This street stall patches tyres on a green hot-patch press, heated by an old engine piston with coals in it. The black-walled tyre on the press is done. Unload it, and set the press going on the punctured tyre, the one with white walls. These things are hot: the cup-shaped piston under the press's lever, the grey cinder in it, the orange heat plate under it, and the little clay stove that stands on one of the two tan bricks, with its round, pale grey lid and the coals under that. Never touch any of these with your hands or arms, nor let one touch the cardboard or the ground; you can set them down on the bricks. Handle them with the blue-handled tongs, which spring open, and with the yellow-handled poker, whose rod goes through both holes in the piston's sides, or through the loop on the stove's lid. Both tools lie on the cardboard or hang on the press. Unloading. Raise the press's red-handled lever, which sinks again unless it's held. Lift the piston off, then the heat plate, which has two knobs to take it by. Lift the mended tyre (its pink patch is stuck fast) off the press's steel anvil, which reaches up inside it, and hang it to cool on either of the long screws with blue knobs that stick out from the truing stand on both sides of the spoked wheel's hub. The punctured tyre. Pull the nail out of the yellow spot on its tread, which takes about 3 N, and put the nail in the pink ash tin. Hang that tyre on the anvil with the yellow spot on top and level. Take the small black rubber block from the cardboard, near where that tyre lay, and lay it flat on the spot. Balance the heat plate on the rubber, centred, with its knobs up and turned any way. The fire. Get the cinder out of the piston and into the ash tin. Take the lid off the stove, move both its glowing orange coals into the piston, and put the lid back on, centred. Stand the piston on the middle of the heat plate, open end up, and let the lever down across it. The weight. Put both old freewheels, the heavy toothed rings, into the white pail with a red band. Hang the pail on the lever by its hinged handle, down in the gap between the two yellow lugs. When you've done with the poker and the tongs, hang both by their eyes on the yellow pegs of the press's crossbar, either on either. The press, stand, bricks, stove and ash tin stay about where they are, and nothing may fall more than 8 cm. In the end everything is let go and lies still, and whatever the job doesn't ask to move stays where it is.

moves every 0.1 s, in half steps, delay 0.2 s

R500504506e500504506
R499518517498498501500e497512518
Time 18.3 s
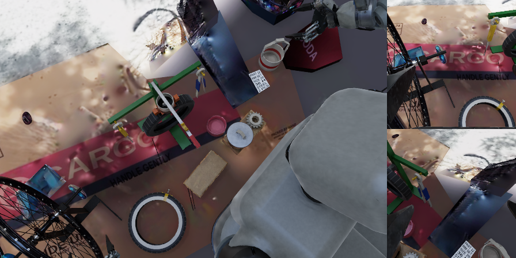C575 R577713397425561527533500594102e680679301 L428712229464559572590501544102e537680138

R498542534497494503500e493524538
R495566549497492503500e488532556
R495588558497490500500e484536570
R493610559495486494500e477536584
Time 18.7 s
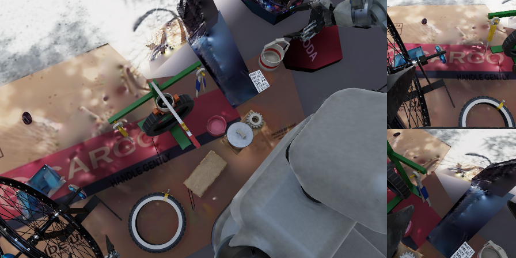C575 R576719401424560524530500595102e679682306 L428712229464559572590501544102e537680138

R495628558495484488500e471532594
R502638554495480483500e467524596
R518644548495478476500e462516597
R535638549496478471500e461504595
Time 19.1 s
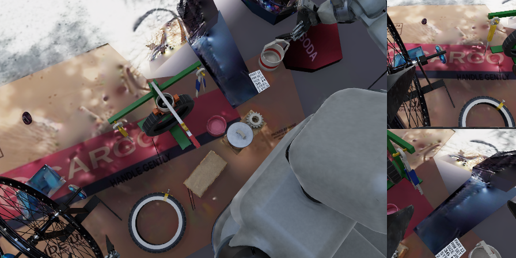C575 R575742413426566514518500598102e674688323 L428712229464559572590501544102e537680138

R554624546498478467500e462494587
R574608545498480464500e464486577
R582584542499482466500e469480565
R582560539501486470500e475480551
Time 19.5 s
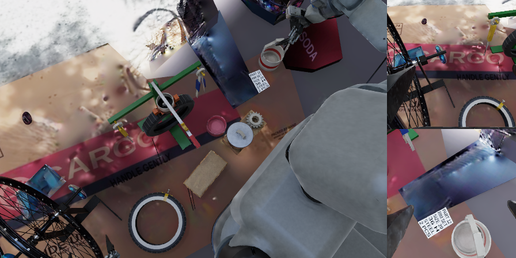C575 R584769421441581501501500600102e667689341 L428712229464559572590501544102e537680138

R569538530501490477500e482482537
R546522519501496486500e489488521
R519508507499498493500e495496510
R504502502
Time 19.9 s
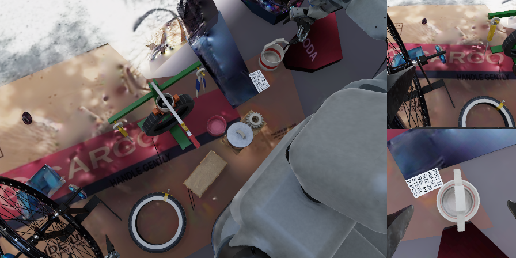C575 R598780428458591497491500600102e662685351 L428712229464559572590501544102e537680138

hold
hold
hold
hold
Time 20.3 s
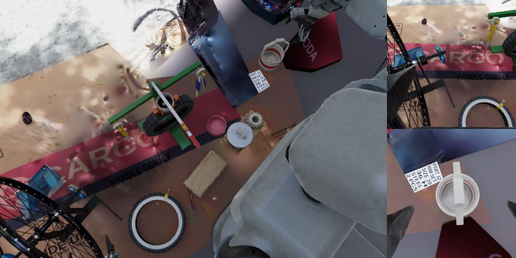C575 R600781428460591496490500600102e661685352 L428712229464559572590501544102e537680138

R498506501500500500491
R494514500500500500491
R489524499500502500475
R484532500501502502480
R485536498500502500469
R485538495498502501479
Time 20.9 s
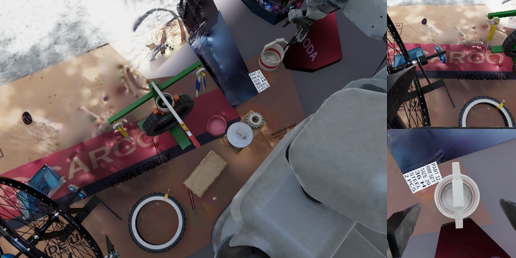C575 R598784429460591496490500600083e660686353 L428712229464559572590501544102e537680138

R483536496498500501469
R485536498500500500478
R490522485503502500484
R496510471506502500494
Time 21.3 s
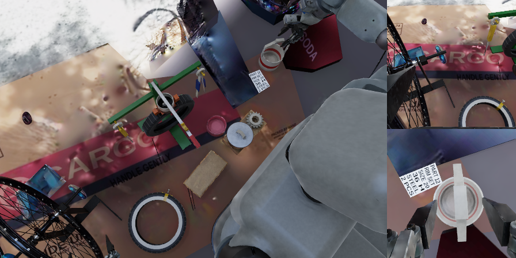C575 R595791428460591496491500600048e659689353 L428712229464559572590501544102e537680138

R500510452514500501500
R501516438525500502500
R503524428530500501500
R501528425528498502500e546506401
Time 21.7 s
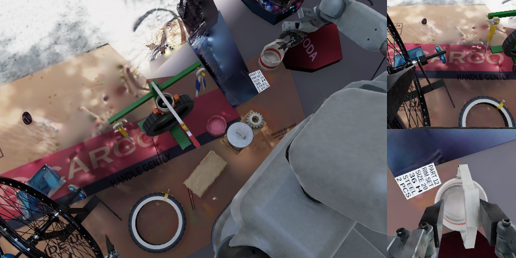C575 R595794423459591506492490599037e663690346 L428712229464559572590501544102e537680138

R497534433528498502500e533508410
R500540439530500501500
R498548443528502502500
R497556444527500500500
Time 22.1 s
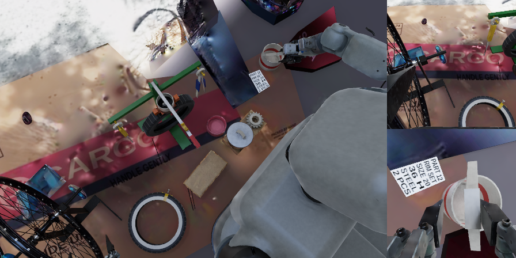C575 R596801412460587527492467594037e671692327 L428712229464559572590501544102e537680138

R497560454527500500500
R497562460527502503500
R499540474515502502500
R509504474506502500514
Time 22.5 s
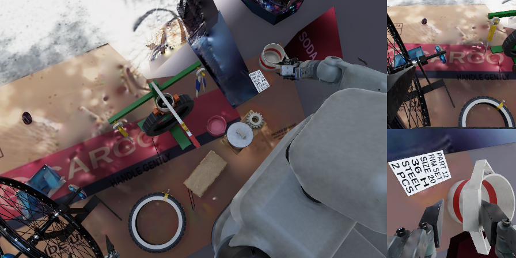C575 R596811404460579546492447584037e672698312 L428712229464559572590501544102e537680138

R518472481508502501514
R528454468503500500529
R532440467500500500522
R517458483500500500514
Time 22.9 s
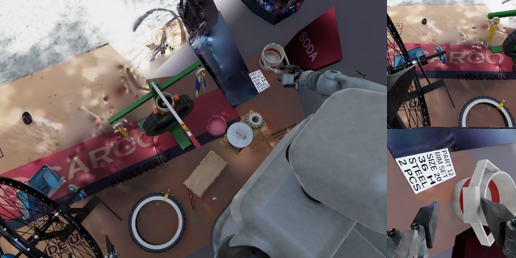C575 R599811399460576551493441581052e673698306 L428712229464559572590501544102e537680138

R503486492
R499496498
hold
hold
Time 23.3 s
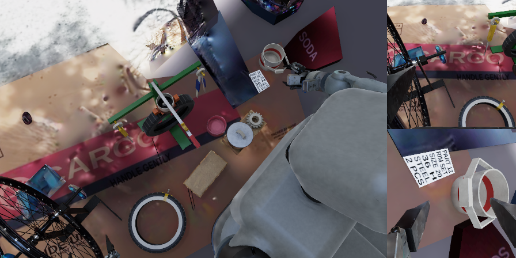C575 R601805396459576551492441581070e676691303 L428712229464559572590501544102e537680138

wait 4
R462500490496490501500e497504518
R375498461487462501500e492508573
R293486421480430496500e481506636
R286470387478412484500e467490672
R350464374483412475500e456470671
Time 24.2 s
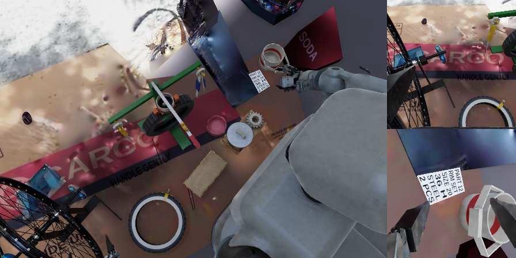C575 R586806389453580537477448582070e675691312 L428712229464559572590501544102e537680138

R425466396489426472500e455456640
R476478436496452477500e467464590
R493490480501480492500e485484537
R498498494
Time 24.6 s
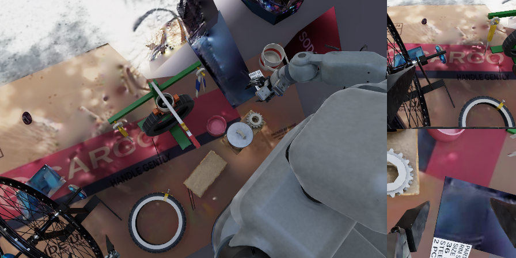C575 R562800367458591501428466561070e668686341 L428712229464559572590501544102e537680138

hold
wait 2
R507508496500498494500e498506501
R523524480500496484500e495522494
R534540460500496473500e489544488
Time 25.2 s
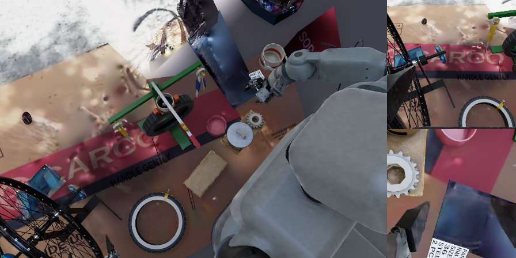C575 R561799366460592498424468557070e666685345 L428712229464559572590501544102e537680138

R534546441501496467500e483562483
R523538432501494467500e473574484
R509524434501494470500e465576488
R493512440502496475500e459570493
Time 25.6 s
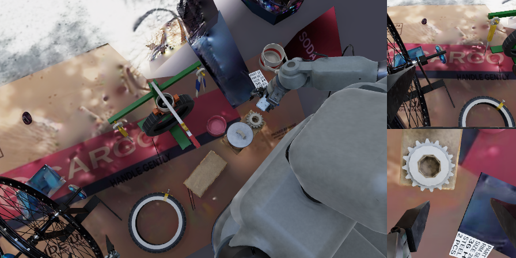C575 R570808358482598499417485554070e663694343 L428712229464559572590501544102e537680138

R483502454501498483500e462558499
R482496468501498492500e474536501
R489496488e486516502
R493498495
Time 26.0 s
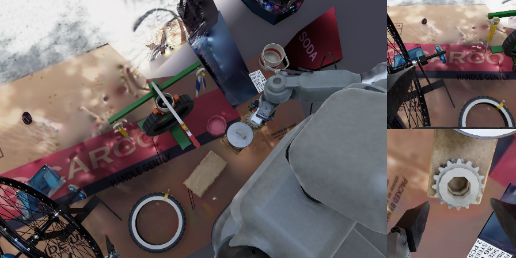C575 R571810347499600500415499552070e657706341 L428712229464559572590501544102e537680138

R496500501
hold
hold
hold
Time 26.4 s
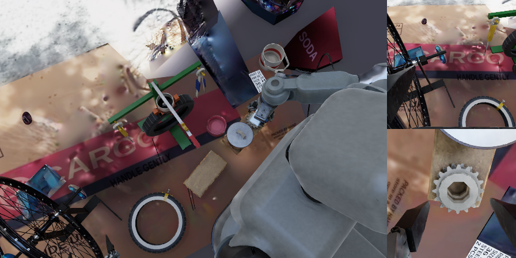C575 R570810346500600500415500552070e656707341 L428712229464559572590501544102e537680138

hold
R500506500
R500514500
R500526500
R500534500
R501534502
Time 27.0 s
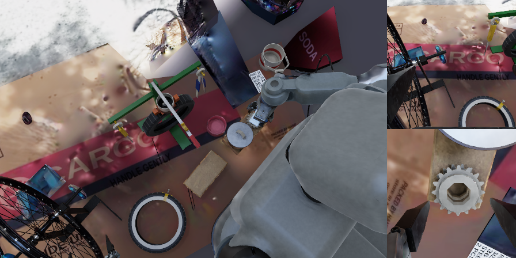C575 R570812346500600500415500552070e656708340 L428712229464559572590501544102e537680138

R501532502
R500518503500500500460
R500506500500500500460
R498502501500500500471
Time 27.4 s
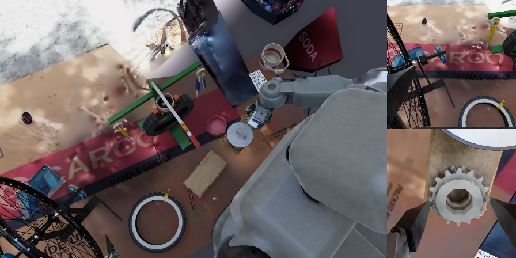C575 R570818346500600500415500552065e654711339 L428712229464559572590501544102e537680138

R500502500500500500477
R500502500500500500477
R500502500500500500477
R500490500
R500478500
R502452511
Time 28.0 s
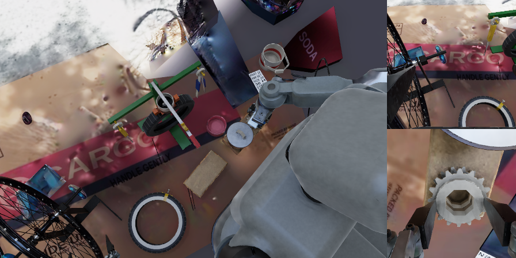C575 R570818346500600500415500552054e654711339 L428712229464559572590501544102e537680138

R504434523
R507422539
R510418545
R506450532
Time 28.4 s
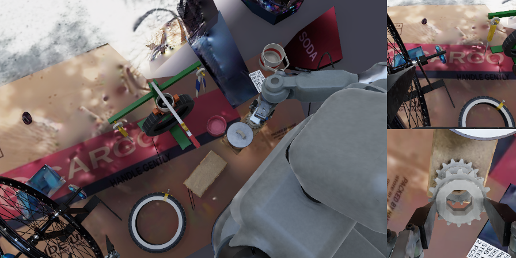C575 R571809349500600499415501552054e656706342 L428712229464559572590501544102e537680138

R501482513
hold
hold
hold
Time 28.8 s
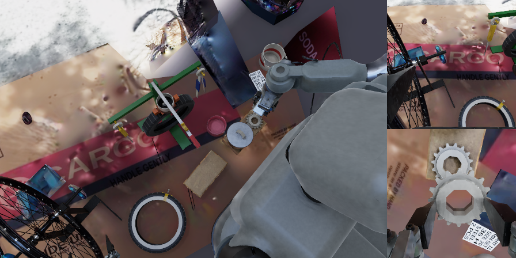C575 R573801354500600500415500553054e658700346 L428712229464559572590501544102e537680138

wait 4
R504502520499506498490e498496504
R517504568499518496490e496486517
R532500634503532495490e494472532
R536484681505542496490e492462539
R533466692504546502490e492462539
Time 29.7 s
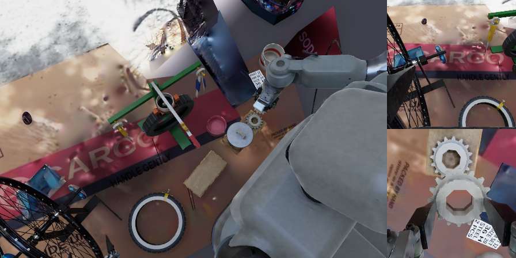C575 R575801360502600497419503559054e658698348 L428712229464559572590501544102e537680138

R523456672505542506490e494464532
R516464619505530506490e494476521
R508484552503512503490e497492508
R503498513
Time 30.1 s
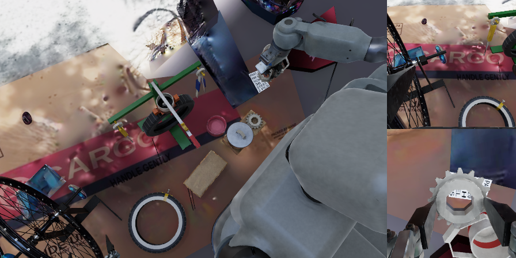C575 R580794393499600499439500580054e657691355 L428712229464559572590501544102e537680138

hold
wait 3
R505504512502504499490e496506501
R516514539502512499490e491514502
R531526574502524499490e483524505
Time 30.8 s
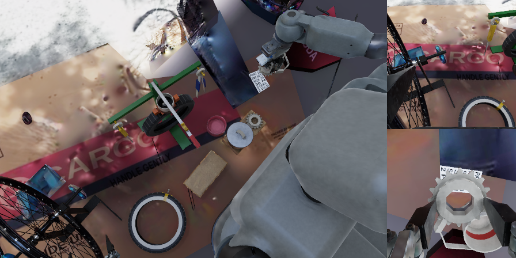C575 R581793397498600500442499581054e656690356 L428712229464559572590501544102e537680138

R544534599502532499490e475530508
R554536607502534499490e470534511
R556538600499536498490e465534512
R553536584499534498490e467530513
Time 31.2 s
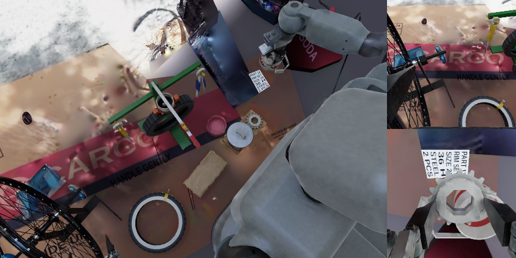C575 R587798412499600501456499590054e653694357 L428712229464559572590501544102e537680138

R541530562499526498490e471524512
R526518536500516500490e481514506
R510508515500506500490e491506502
R501502504
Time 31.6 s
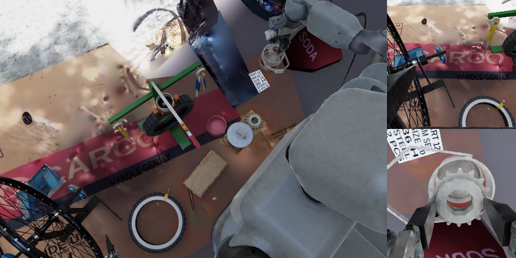C575 R596805427500600500475500597054e647700359 L428712229464559572590501544102e537680138

hold
hold
hold
R500510500
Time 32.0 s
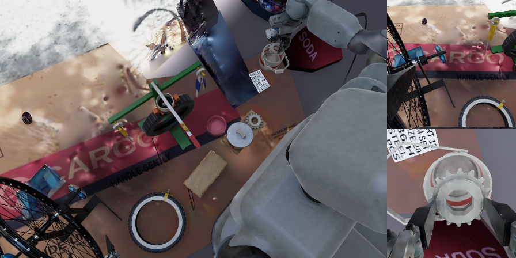C575 R597805428500600500477500597054e646701359 L428712229464559572590501544102e537680138

R500518500
R500534500
R500546500
R502554499
R500554500
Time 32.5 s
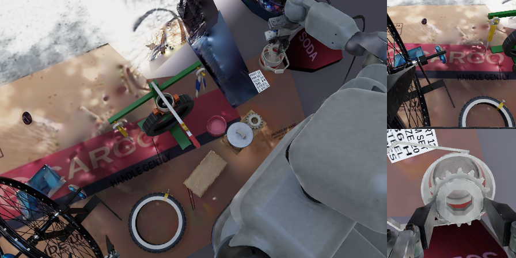C575 R597810428500600500476500597054e644703359 L428712229464559572590501544102e537680138

R501554502e476520503
R501554502e476520503
R503554500
R501554502
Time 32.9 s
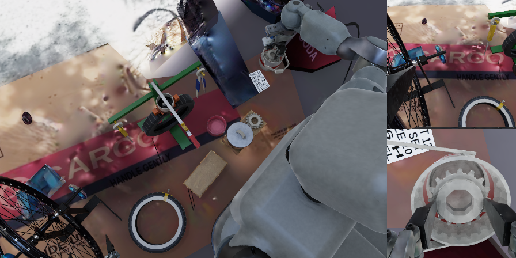C575 R597821428500600500476500597054e640708358 L428712229464559572590501544102e537680138

R501532502500502500514
R503510500500502500509
R501498504500500500507
hold
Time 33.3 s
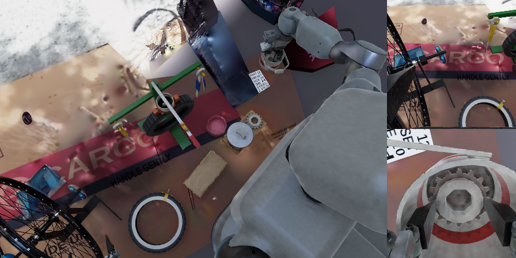C575 R597830428500600500477500597058e635712358 L428712229464559572590501544102e537680138

hold
hold
hold
R503482500
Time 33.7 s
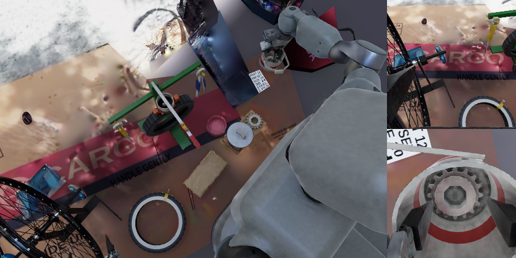C575 R596829428500600500477500597062e636712358 L428712229464559572590501544102e537680138

R503462500
R500428500
R499406498
R496394501
R494396500
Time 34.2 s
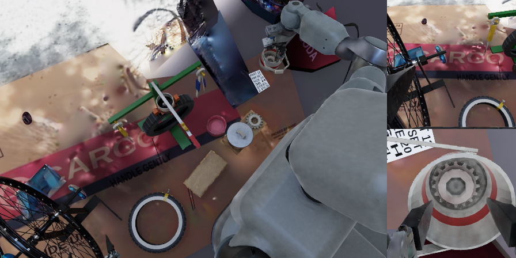C575 R597819428500600499477501597062e640707359 L428712229464559572590501544102e537680138

R496438498
R497482497
R501504492
R499502496
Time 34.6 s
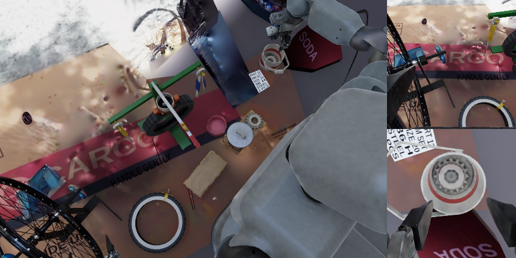C575 R597803429500600501477499597062e647698360 L428712229464559572590501544102e537680138

R497502497
R497502497
R498502494
R498502494
R497502497
R497502497
R499502496
R499502496
R499502496
R497502497
R497502497
R499502496
R499502496
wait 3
R492498488500496500500e505498496
R480488462502484499500e518492490
R465476430503472497500e530484482
R453466403503462495500e535476480
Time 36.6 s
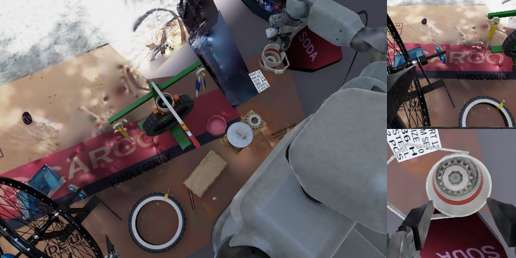C575 R596803426500600500474500597062e648697359 L428712229464559572590501544102e537680138

R449462390502458496500e534472481
R454464396502464499500e531474484
R473474430502476499500e521480490
R489488470500490500500e509490495
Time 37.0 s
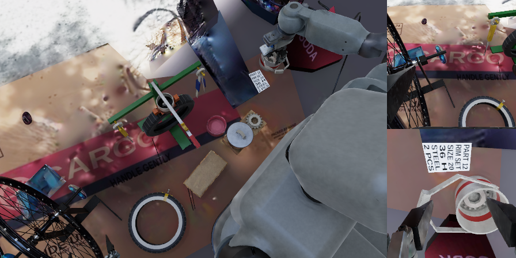C575 R587797407503600502451499587062e654694356 L428712229464559572590501544102e537680138

R500496497
R501498504
R501498504
R503498503
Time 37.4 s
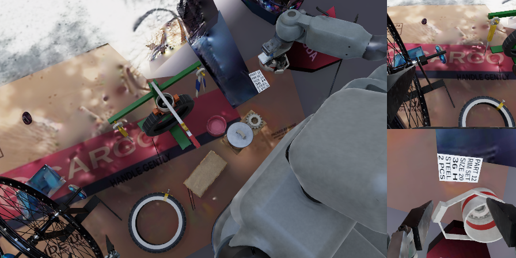C575 R585795401502600502445500584062e656692355 L428712229464559572590501544102e537680138

R501498504
R501498504
R501498504
R501498504
R501498504
R501498504
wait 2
R499516477500494497500e500506494
R493554419498480494500e500526482
R472590338495464494500e498552464
R451600277490452498500e498566452
R431578257490448506500e494566447
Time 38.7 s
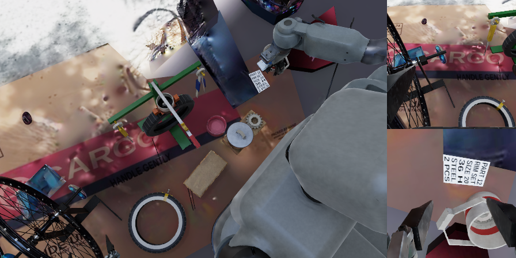C575 R584801393506600504438500578062e656695352 L428712229464559572590501544102e537680138

R426544285492456512500e493556453
R446518350492472509500e495536467
R475504432494490505500e498516486
R493500483
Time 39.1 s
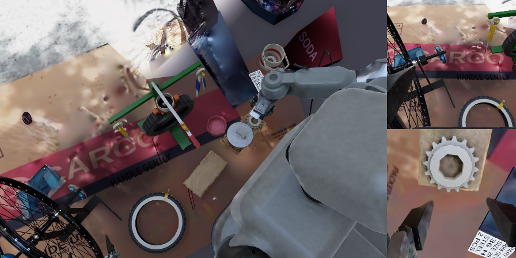C575 R572815351502600501416501555062e655707344 L428712229464559572590501544102e537680138

hold
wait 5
R500506500
R500514500
R503526500500500500508
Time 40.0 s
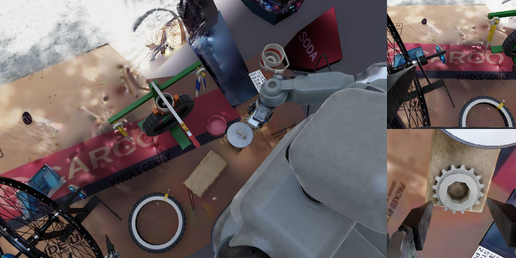C575 R570815346500600500415500553062e654709342 L428712229464559572590501544102e537680138

R503536500500498500508
R503536500502498499506
R503534500e493524480
R501520502500500500461e495516483
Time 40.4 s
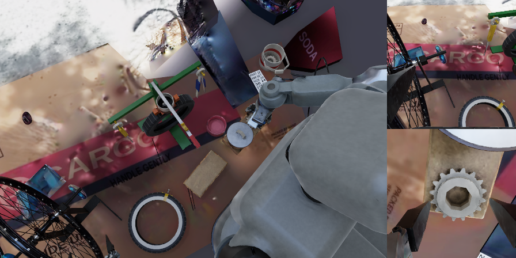C575 R570820346499600500415500553069e654711340 L428712229464559572590501544102e537680138

R504508502499502498460
R504502505500500497471
R503502503500500500477
R503502503500500500477
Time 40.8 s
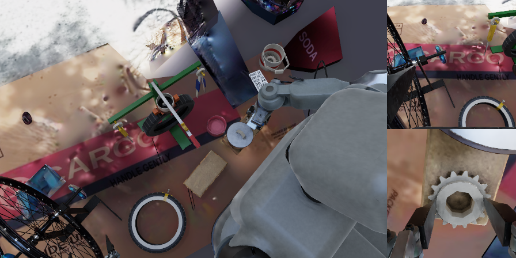C575 R570823346500600500415500553055e653713338 L428712229464559572590501544102e537680138

R503502503502500499477
R503490503
R503480503
R502458509
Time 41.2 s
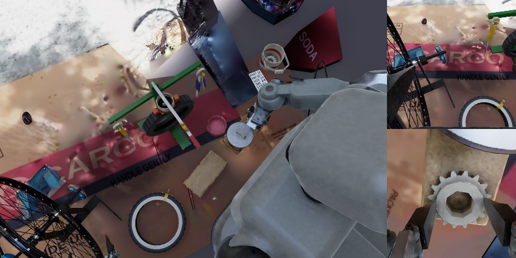C575 R570823346500600500415500553055e653713338 L428712229464559572590501544102e537680138

R503440513
R504424523
R505418527
R506414534
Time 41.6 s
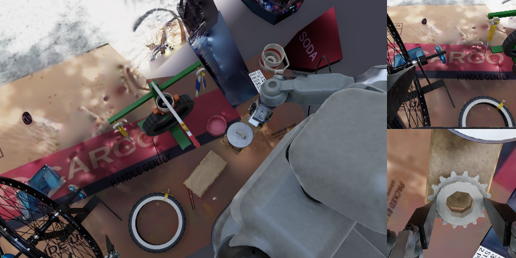C575 R571814347500600499415501553055e655708341 L428712229464559572590501544102e537680138

R508414533
R503448521
R499484508
hold
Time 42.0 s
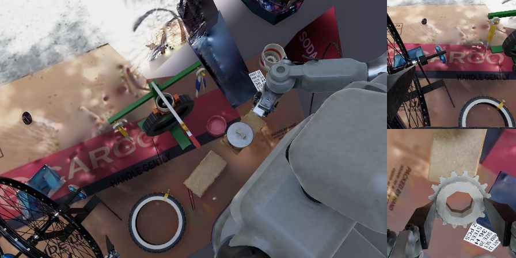C575 R572798353500600500415500553055e658699347 L428712229464559572590501544102e537680138

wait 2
R505502517502502499490e500498503
R507510563506510498490e494500508
R513518627512522495490e485506516
R520516684517532495490e476508524
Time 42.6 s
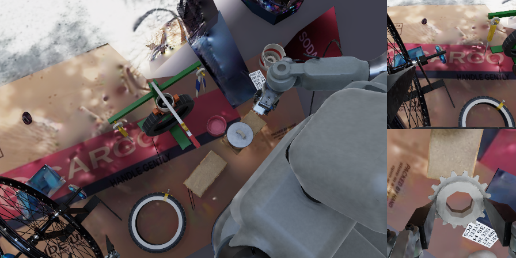C575 R573798355500600500416500554055e658698348 L428712229464559572590501544102e537680138

R530506713520538496490e473506529
R538494719519542497490e470506532
R543482707517544498490e470506529
R545476682514542501490e473504527
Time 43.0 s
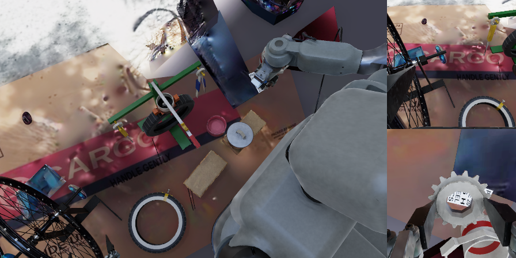C575 R578801389505599509430497571055e654699352 L428712229464559572590501544102e537680138

R539474639511534504490e479500521
R527480588507520502490e488498513
R510490539503508500490e494498508
R502496511
